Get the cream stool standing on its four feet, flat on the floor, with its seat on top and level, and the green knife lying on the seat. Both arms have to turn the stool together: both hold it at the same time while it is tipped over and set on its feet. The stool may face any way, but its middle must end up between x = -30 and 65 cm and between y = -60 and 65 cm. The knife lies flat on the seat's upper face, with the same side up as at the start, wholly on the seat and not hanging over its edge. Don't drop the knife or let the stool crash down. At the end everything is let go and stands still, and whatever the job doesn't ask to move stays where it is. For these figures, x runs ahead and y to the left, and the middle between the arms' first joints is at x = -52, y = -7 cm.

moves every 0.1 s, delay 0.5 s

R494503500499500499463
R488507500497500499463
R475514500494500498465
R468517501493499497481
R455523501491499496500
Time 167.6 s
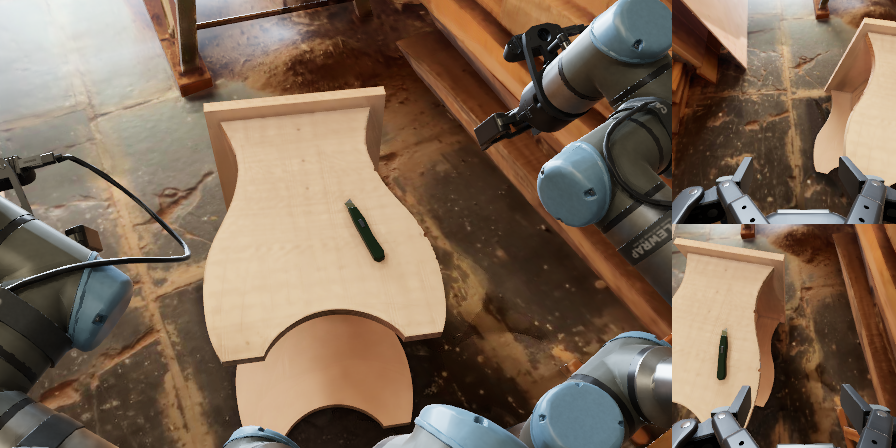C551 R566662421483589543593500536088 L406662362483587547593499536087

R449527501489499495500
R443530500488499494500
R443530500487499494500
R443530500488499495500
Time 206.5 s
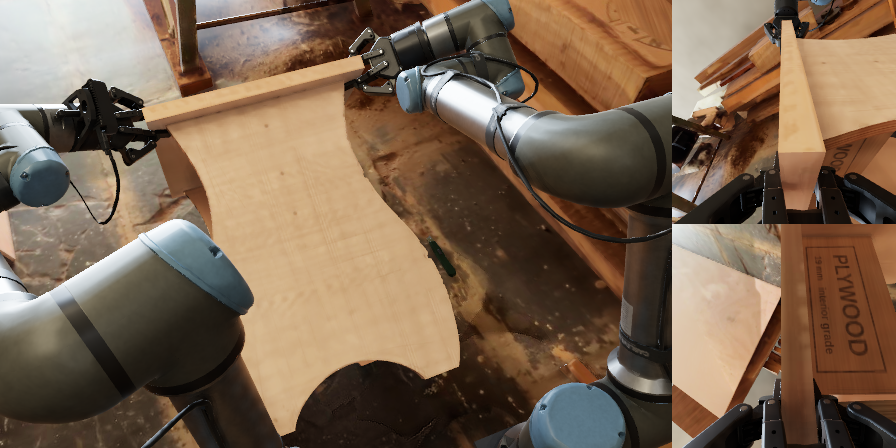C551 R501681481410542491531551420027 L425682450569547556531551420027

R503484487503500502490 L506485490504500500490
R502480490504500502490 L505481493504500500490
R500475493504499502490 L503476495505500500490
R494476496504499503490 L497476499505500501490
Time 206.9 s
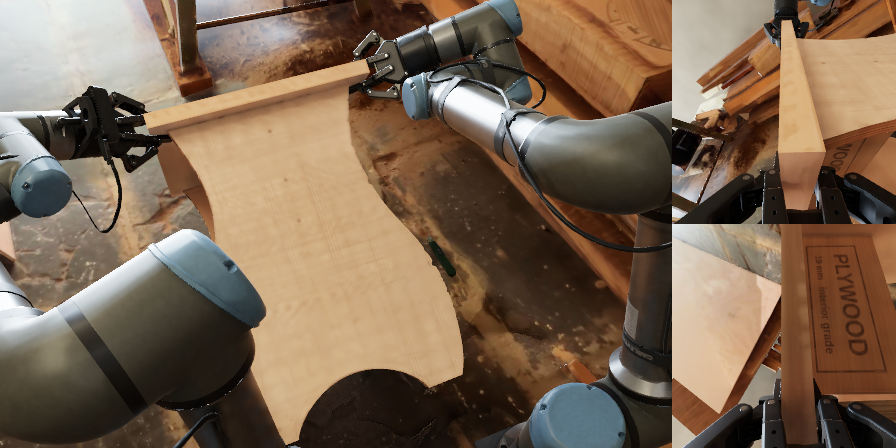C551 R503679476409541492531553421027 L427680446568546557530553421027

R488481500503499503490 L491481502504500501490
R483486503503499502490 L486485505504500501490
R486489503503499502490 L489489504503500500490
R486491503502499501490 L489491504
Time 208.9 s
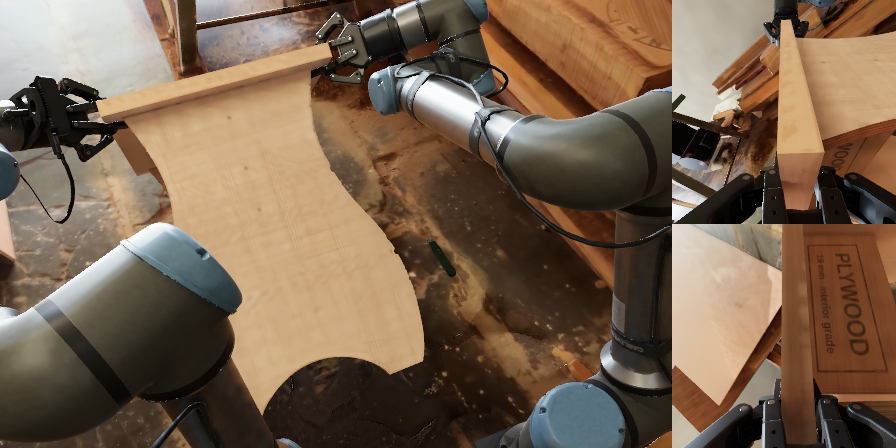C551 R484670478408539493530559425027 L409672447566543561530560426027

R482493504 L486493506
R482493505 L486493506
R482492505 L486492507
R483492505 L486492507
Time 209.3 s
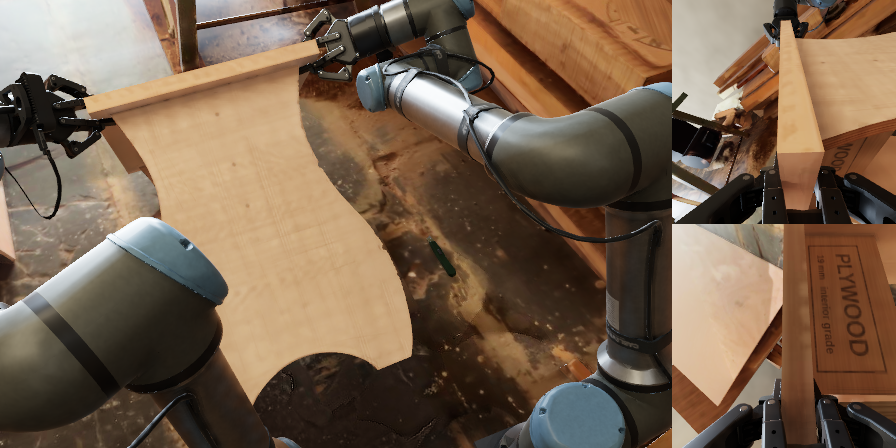C551 R479670480408539492531560426027 L404672448566543561530559426027

R483492504 L486492507
R483492504 L486493507
R488493503 L490493505502499500490
R487492503501498502490 L490493505
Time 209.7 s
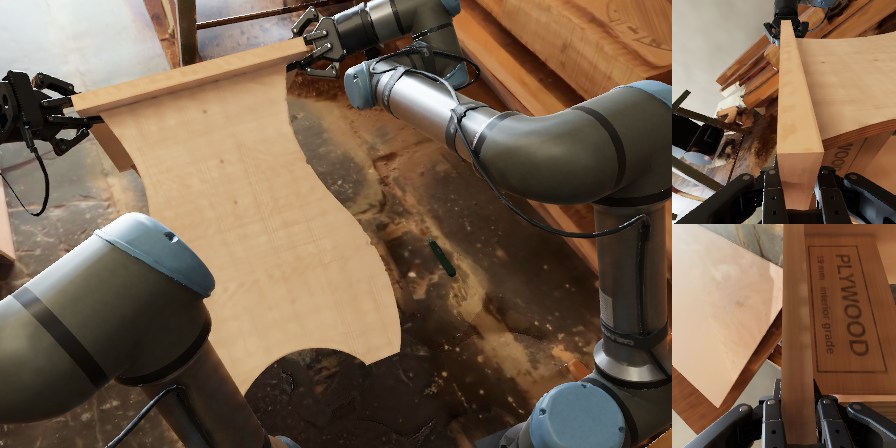C551 R473670482408539492531560426027 L398672450566543562531560426027

R486492503 L489493506
R483492504 L486492507
R483493504 L486492507
R482492504 L486492507
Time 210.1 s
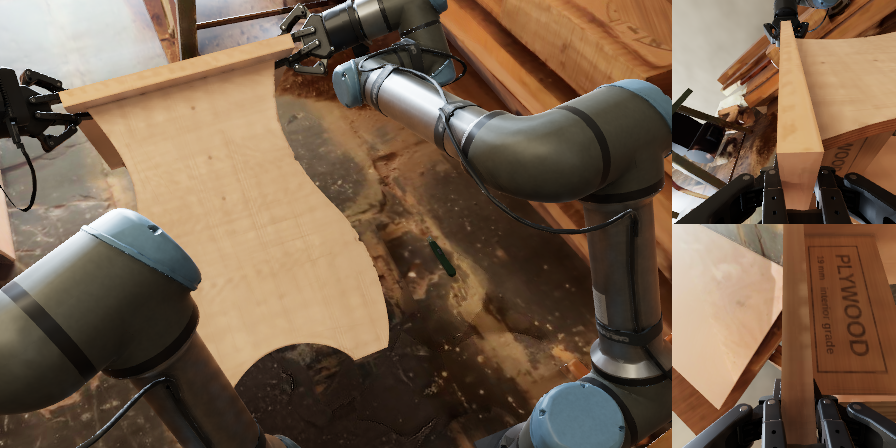C551 R467670484408539492532560426027 L393672452565543562531560426027

R482492505 L486492507501499501490
R483492504 L486493506
R483493504 L486494506
R487493502 L490494505
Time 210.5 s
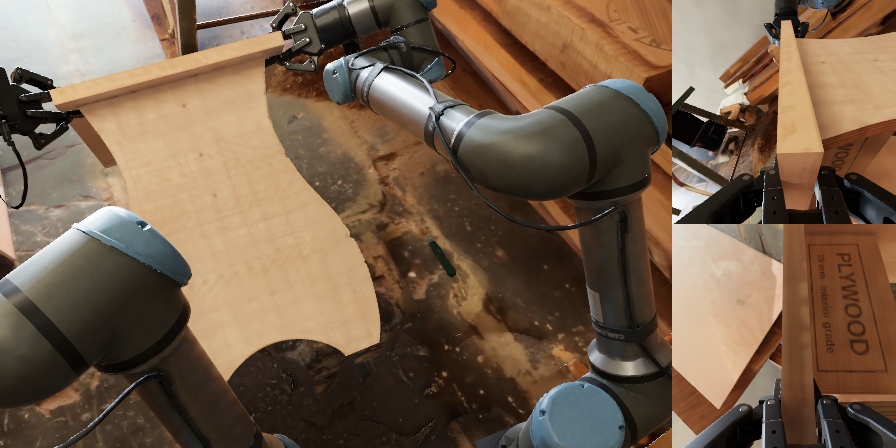C551 R462670486408538491532560427027 L388671454565543563532560426027

R487492502502498501490 L490493505
R486492502 L490493505
R483492504 L486493506502499500490
R483493504 L486493507
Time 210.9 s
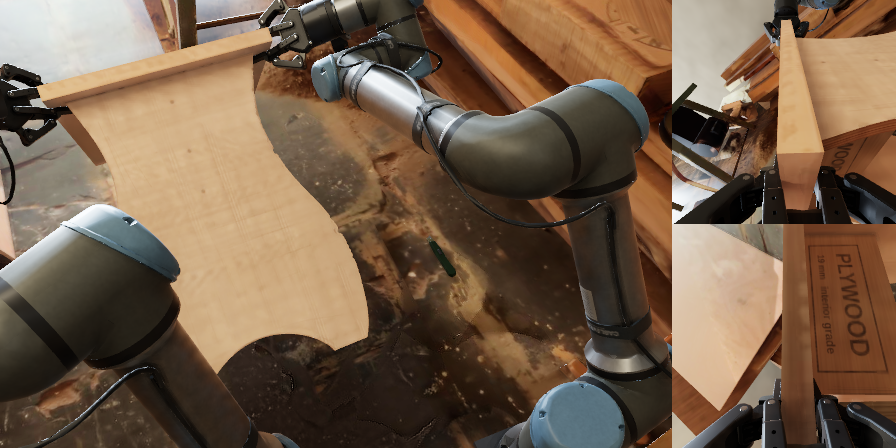C551 R457670488408538491532560427027 L383671455564543563532560426027

R483492504 L486493507
R483492504 L486492507
R482492504 L486492507
R483492504 L486492507
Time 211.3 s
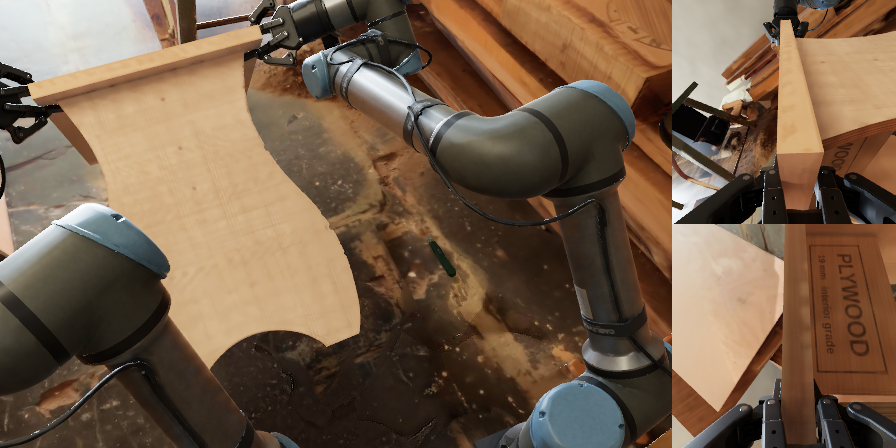C551 R453669490408539491533561427027 L379671456564543563532560426027

R488492502 L491492505
R488492501501498501490 L491493505
R486492502 L489493505
R482492504 L485492507502499500490
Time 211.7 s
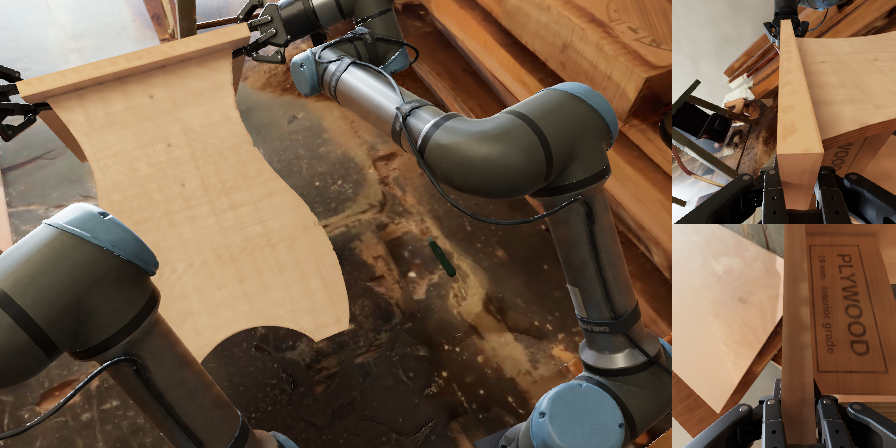C551 R447669493408539491533560427027 L372671459564543564533560427027

R482492503 L485492507
R483492504 L486492507
R483491503 L487492507
R483491503 L487492507
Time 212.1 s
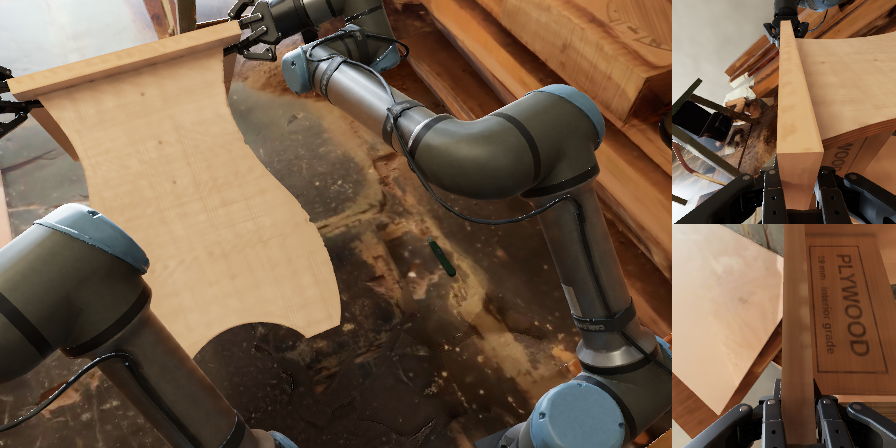C551 R443669494408539490534560428027 L369671460564543564533560427027

R483492504 L487492507501499501490
R488492502 L491492506
R488492502 L491492506
R488492503501498502490 L491493507503500500490
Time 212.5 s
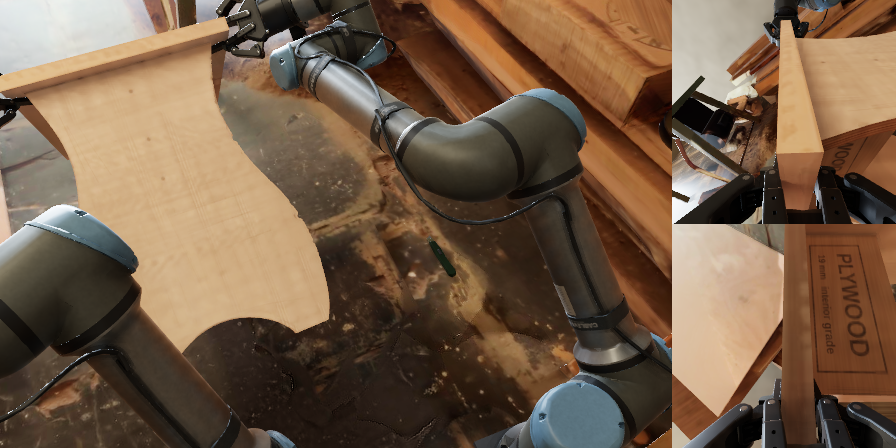C551 R437669496408539490534560428027 L363671462564543564533560427027

R484491505502498502490 L488493509503499501490
R484491505502498502490 L488492509503499501490
R484490505502499502490 L487491510503499501490
R485491504502499502490 L488491509503500501490
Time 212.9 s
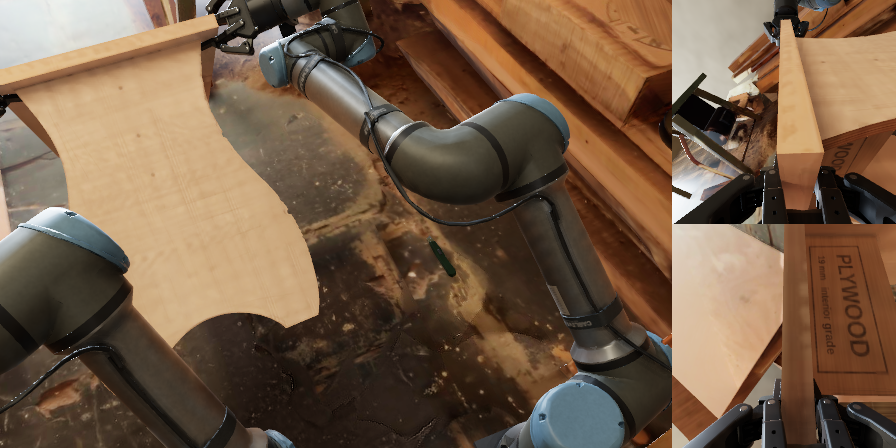C551 R432669499408539490534560428027 L359671464563543565534560427027

R494493496506499504490 L496493501506500502490
R501493488509499505490 L504493493509500504490
R506494482512499506490 L509494487512500505490
R505487486509499505490 L507487491510500504490
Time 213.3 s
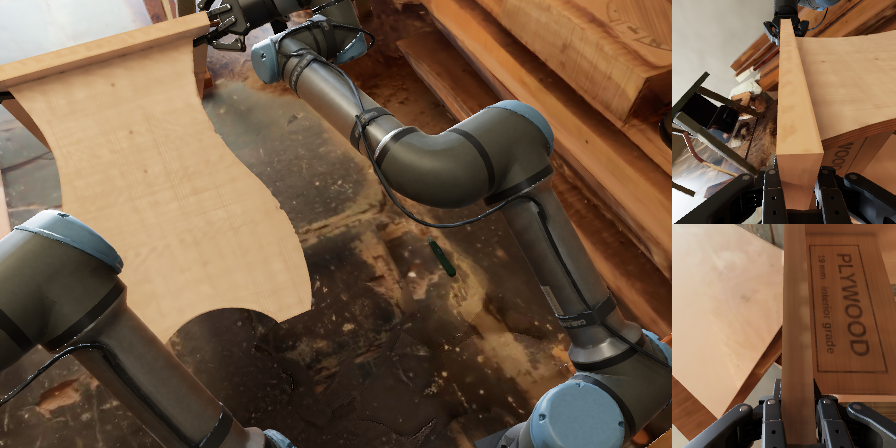C551 R428669501408538489534561429027 L354671466562543566534561428027

R505487485507499504490 L508488491507500503490
R505488485505500503490 L508490490505500502490
R506489482505500503490 L511491484506500503490
R506490482505500503490 L508492487505500502490
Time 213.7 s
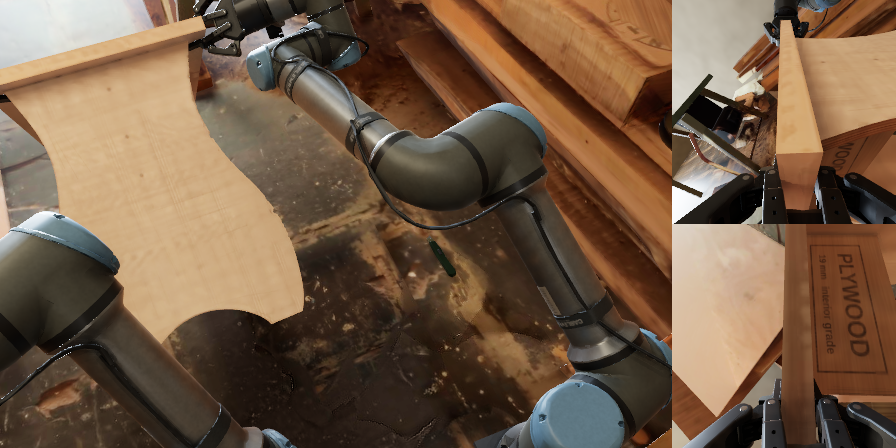C551 R427671500407536491532567433027 L354673464561540568532567433028

R506491482504499503490 L512493481505500502490
R507489477506499504490 L508495487504500501490
R509491473506499504490 L511494482505500502490
R502492486504499502490 L505495491504500502490
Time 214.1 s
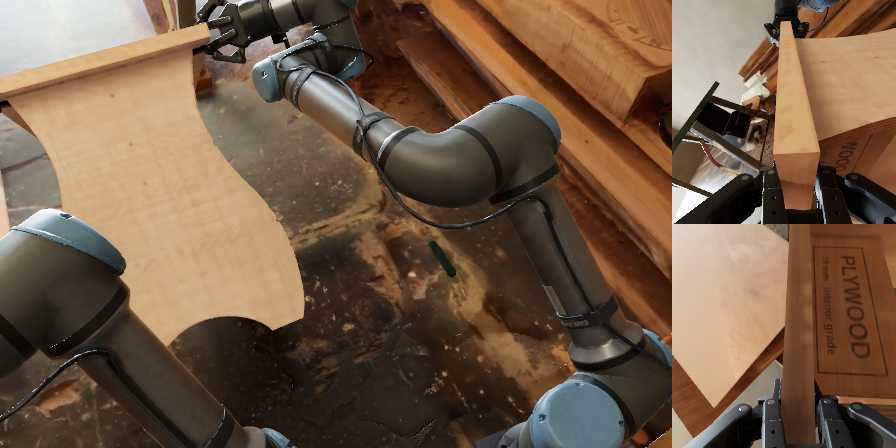C551 R430671495406534494530572437028 L355672462560537571530571437030

R505492481505500503490 L506496490
R507493477505499503490 L506496489502500502490
R504494483503499502490 L508497485502500502490
R504495482503499502490 L508498485503500501490
